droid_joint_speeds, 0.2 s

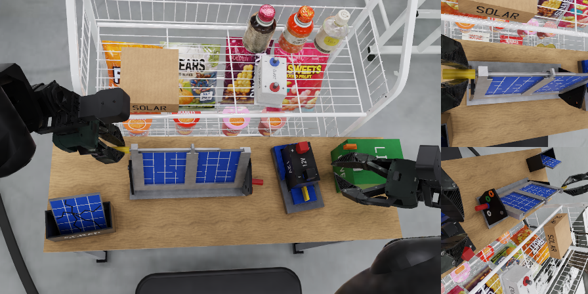R joints 30 -54 0 -131 -23 29 38, 329 -165 100, 32 72 -62, 91 -42 -1, 30. L joints 98 108 67 -101 29 11 -49, 394 289 57, 0 -44 -90, -100 0 1, 13. Camera 133 204 854, 31 -15 -94, -5 -99 14

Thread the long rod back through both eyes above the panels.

[0.00, 0.00, 0.00, 0.00, 0.00, 0.00, 0.00, 0.66, 0.00, 0.02, 0.00, -0.04, 0.01, 0.05, 0.02, 1.00]
